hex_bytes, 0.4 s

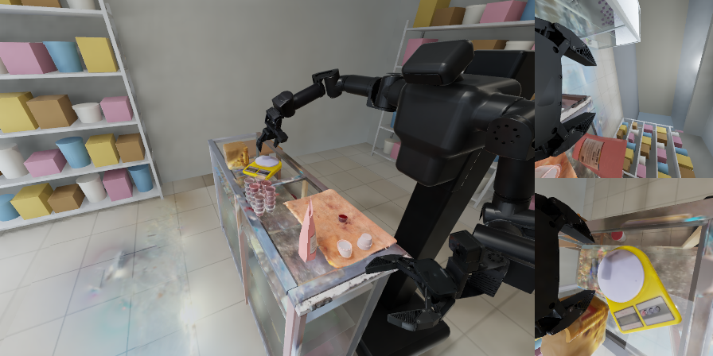R -4 536 1226, -17 93 32, -84 2 -54, 103. L 229 474 284, -96 27 -3, -3 -1 100, 103. Camera 618, 0 51 86, 100 0 0

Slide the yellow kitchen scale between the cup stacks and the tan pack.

7267C28BC82E76A8BF005800800800800800800000
